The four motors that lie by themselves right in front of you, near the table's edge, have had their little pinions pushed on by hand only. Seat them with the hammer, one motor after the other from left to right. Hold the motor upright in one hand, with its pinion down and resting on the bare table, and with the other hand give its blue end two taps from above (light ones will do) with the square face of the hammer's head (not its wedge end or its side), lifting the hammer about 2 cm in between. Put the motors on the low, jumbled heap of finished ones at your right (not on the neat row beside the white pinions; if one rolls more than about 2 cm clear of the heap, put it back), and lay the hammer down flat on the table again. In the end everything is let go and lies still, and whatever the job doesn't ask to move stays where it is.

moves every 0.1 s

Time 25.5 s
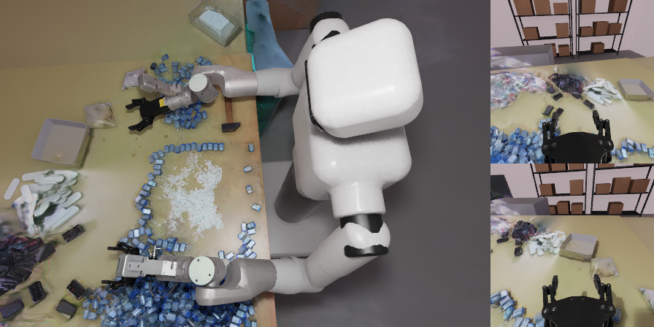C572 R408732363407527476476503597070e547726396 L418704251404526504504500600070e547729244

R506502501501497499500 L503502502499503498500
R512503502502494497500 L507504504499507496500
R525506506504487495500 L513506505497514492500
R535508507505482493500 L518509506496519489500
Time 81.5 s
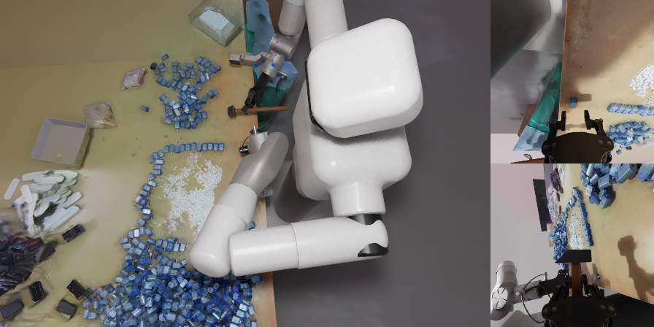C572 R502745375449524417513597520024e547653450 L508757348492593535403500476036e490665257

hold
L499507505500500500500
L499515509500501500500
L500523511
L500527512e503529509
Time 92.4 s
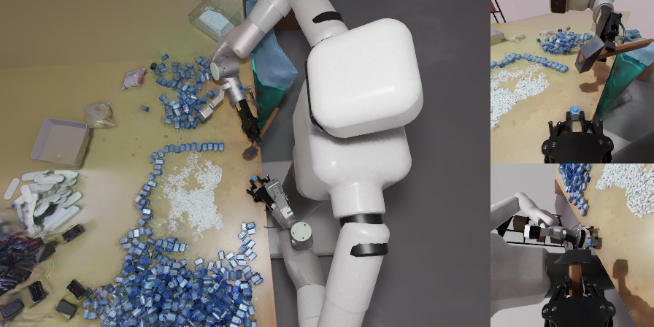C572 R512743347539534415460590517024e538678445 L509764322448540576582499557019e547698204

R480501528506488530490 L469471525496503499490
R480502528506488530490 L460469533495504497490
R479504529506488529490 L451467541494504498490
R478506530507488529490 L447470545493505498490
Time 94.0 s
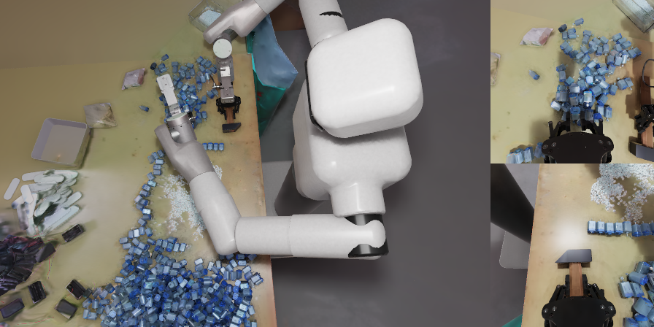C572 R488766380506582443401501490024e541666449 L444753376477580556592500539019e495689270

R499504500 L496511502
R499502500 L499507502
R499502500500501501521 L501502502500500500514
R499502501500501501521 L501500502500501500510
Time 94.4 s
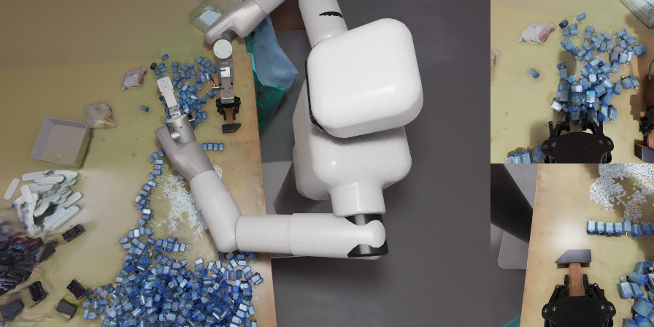C572 R488766380506582443400500490034e541667449 L443756376477580555592500539024e495689272

R500502501500500500516 L500498502501501500507
L499498502
L499497502
L499498501
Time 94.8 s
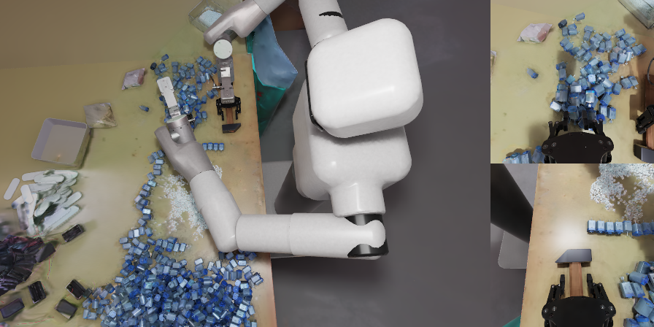C572 R488767380506582443400500490043e541667449 L443757376478580555592499538028e495689272

L499498501
L500498501
hold
hold
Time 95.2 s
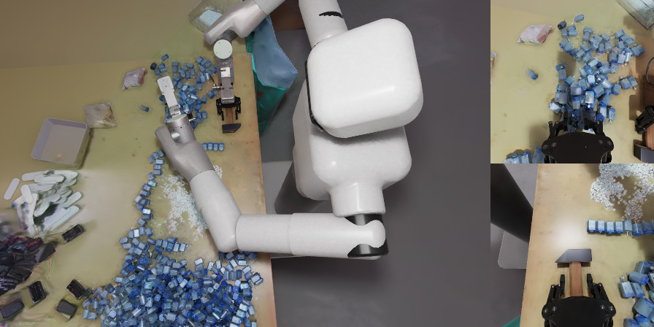C572 R488767380506582443400500490043e541667449 L443756376477580556592500538028e495689272

hold
hold
hold
hold
R500496500 L500497498
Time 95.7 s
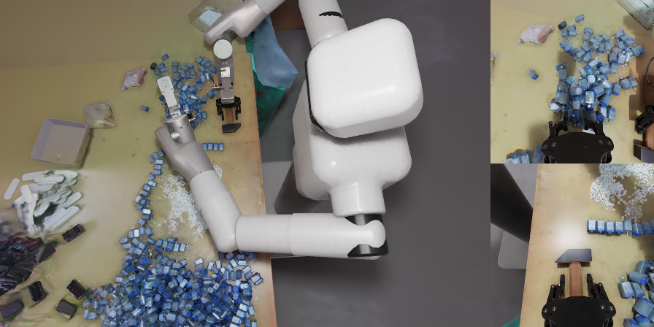C572 R488767380506582443400500490043e541667449 L443756376477580556592500538028e495689271

R500492500 L500495496
R500484501 L499493486499506500500
R501478503 L499493477498511500500
R502469509 L495497463496515501500
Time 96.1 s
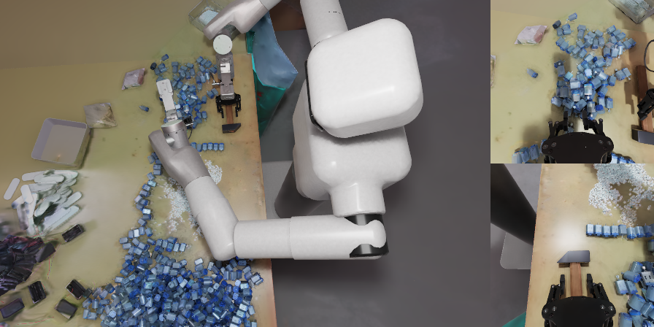C572 R489760381506582443400500490043e543662449 L444753370484580557596499527028e493685266

R504464515 L497502457495519500500
R505464519500500501506 L495507458495517500505
R506468520501500500506 L493510464495514501505
R505477517501500500505 L496510477497508500500
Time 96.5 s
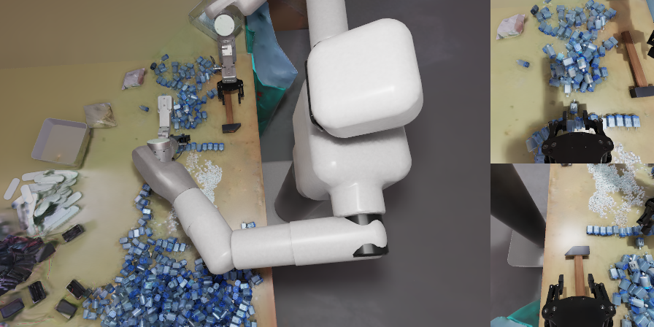C572 R490747387506582442400500490049e548651450 L443755357498583555600500504032e491677260

R503483511 L497508486
R502492506 L500505494
R501497502 L501504497
L502503499
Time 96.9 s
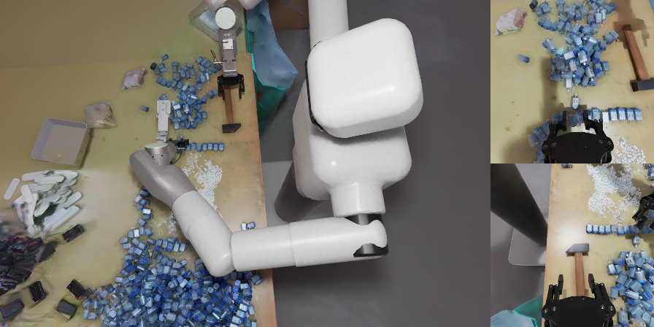C572 R491745389505582443400500490050e550648450 L443756354498583555600500503032e491677259

L501503499
L501503499
L501503499
hold
hold
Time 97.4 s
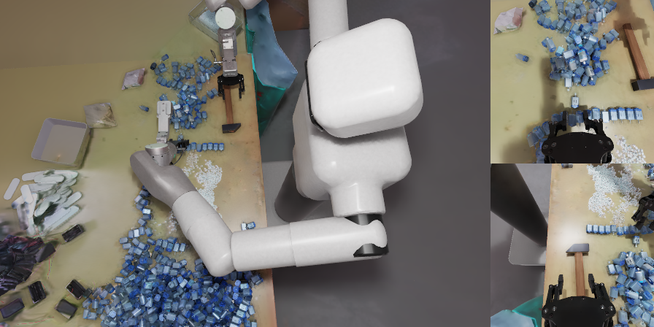C572 R491744389505582443400500490050e550648450 L443757354498584555600500503032e491678260

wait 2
L501507505
L501513510500501500500
L503522515
L503526518500502500500
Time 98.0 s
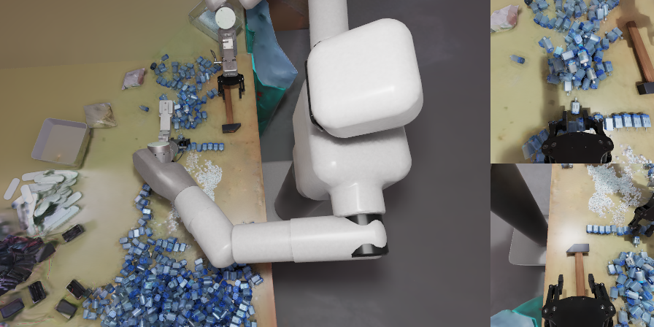C572 R491744389506582443400500490050e550648450 L443763358499584555600500502032e492680265

L503520514
L501512508
L499505503500500500478
L500502501499500500478
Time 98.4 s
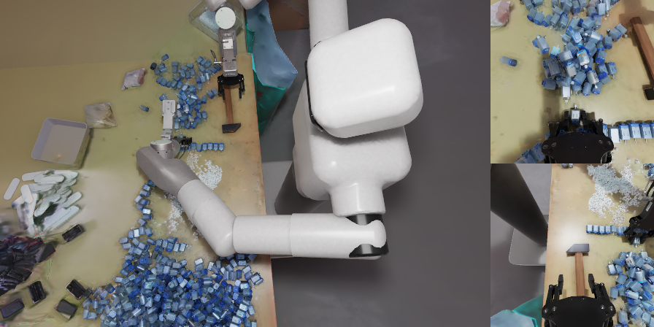C572 R491744389506582443400500490050e550648450 L443767361499584555600500501022e493683270

L501500501500500500485
L500499501500500500491
L500499500500500500491
L500499500500500500491
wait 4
L499496499
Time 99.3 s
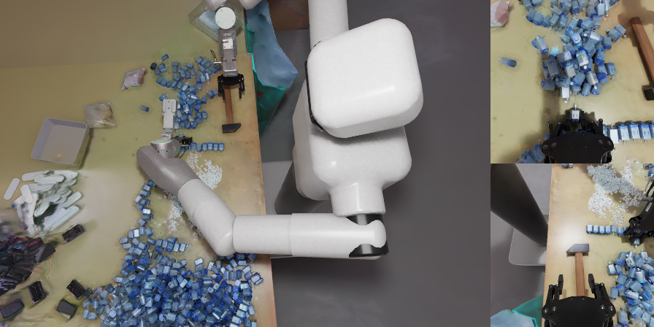C572 R491744389506582443400500490050e550648450 L444767361500584555600500501019e493683270

L499493499
L500481502501497500490
L501472505502495500490
L501465515504490501490
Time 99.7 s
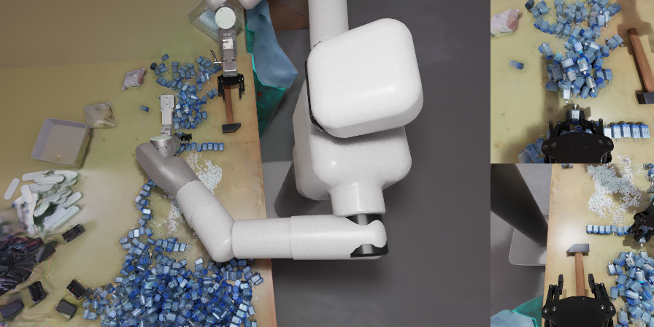C572 R491744389506582443400500490050e550648450 L443760362496583555600500507019e492681267

L503463522505485501490
L509471532506483501490
L510482537506482501490e511531510
L513497535505487500490e513533517
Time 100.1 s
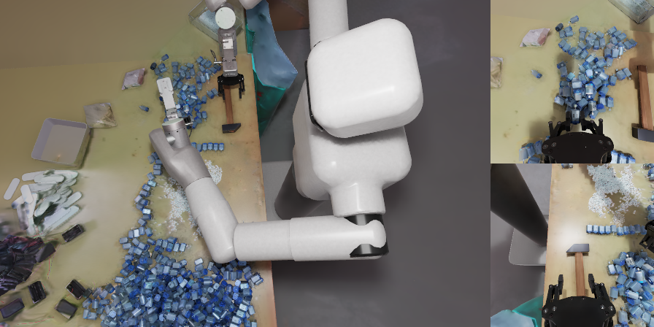C572 R491744389506582443400500490050e550648450 L444750373479579557595502532019e494686266

L514505533505490499490
L508511519503494499490
L506511511
L500508504
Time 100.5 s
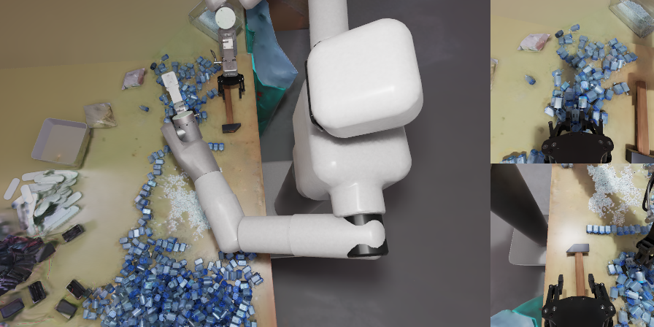C572 R491744389506582443400500490050e550648450 L446753380475577558592501539019e497693271

L501506503
L501504502500501499514
L501503501500501499510
L500501501500500500507
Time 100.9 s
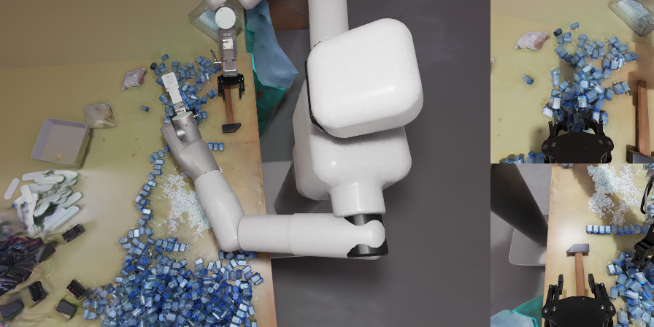C572 R491744389506582443400500490050e550648450 L446754380476578558592500538028e497693272

hold
hold
L501500502
hold
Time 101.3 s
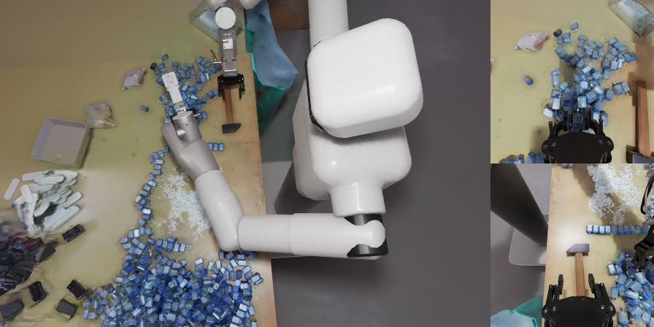C572 R491744389506582443400500490050e550648450 L446754380476578558592500538028e497693272

hold
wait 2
L500495500
L500491500
L501482495
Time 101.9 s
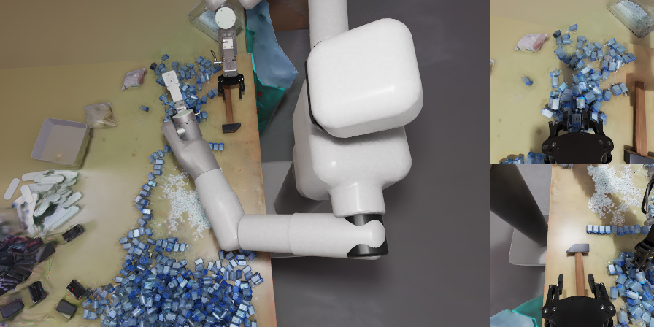C572 R491744389506582443400500490050e550648450 L447753381476578558592500538028e497693272

L501477489
L503472477500500501507
L507470468500500501507
L509471455500500500512
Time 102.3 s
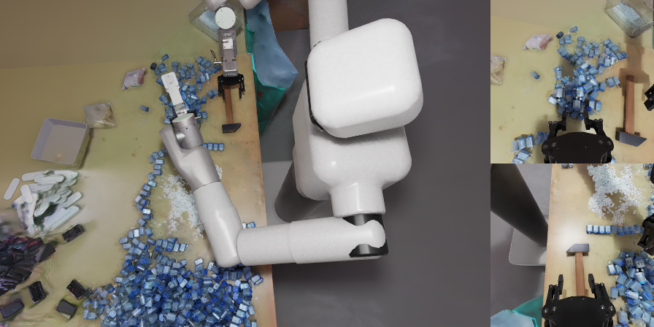C572 R491744389506582443400500490050e550648450 L450742371476578558592500538035e496691260

L512472448501500500509e502487444
L510476449500499501512e503483446
L508481454499500502508
L507487468500500501507
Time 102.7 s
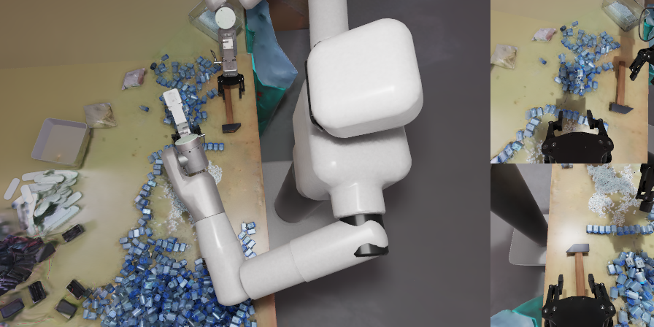C572 R491744389506582443400500490050e550648450 L454734353476578558592500538048e498687242

L504490478
L502494490e500487489
L501498496e498488495
L499500497
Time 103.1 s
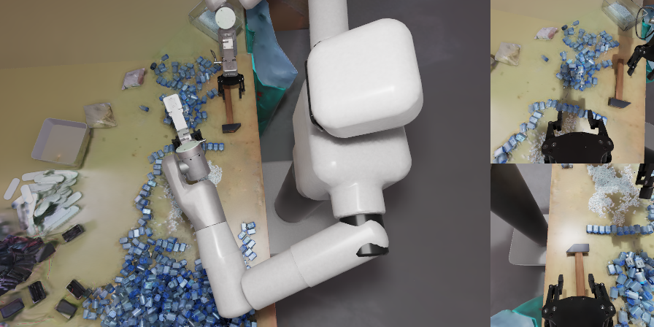C572 R491744389506582443400500490050e550648450 L455732349475577558592500539050e499684237

hold
hold
hold
hold
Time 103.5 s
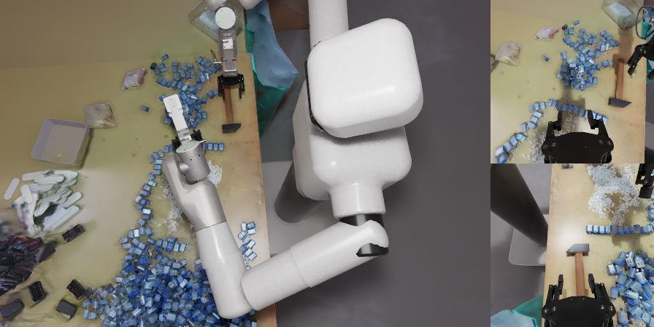C572 R491744389506582443400500490050e550648450 L455732349475577558592500539050e499684237

hold
hold
hold
hold
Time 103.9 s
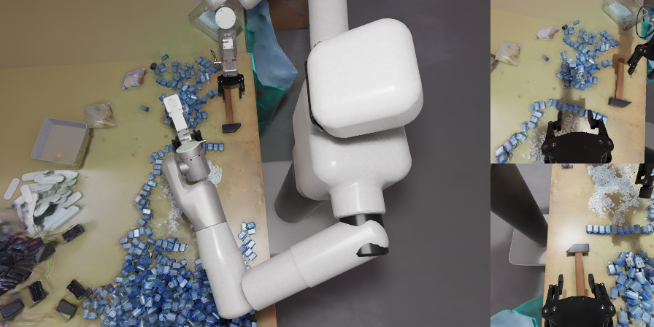C572 R491744389506582443400500490050e550648450 L455732349475577558592500539050e499684237

hold
hold
hold
hold
